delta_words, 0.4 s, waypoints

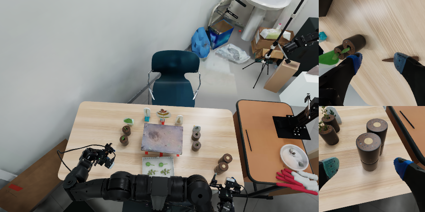R 406 1166 241, 21 41 89, 97 0 -24, 89. L -271 1185 372, 38 87 31, -59 48 -64, 53. Camera 1309, 2 85 52, 100 -2 0

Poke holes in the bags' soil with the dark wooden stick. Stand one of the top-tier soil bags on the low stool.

R right 0 tipaway 0 close 1 L left 43 down 29 away 6 tipaway 4 cw 15 tipleft 21 close 1
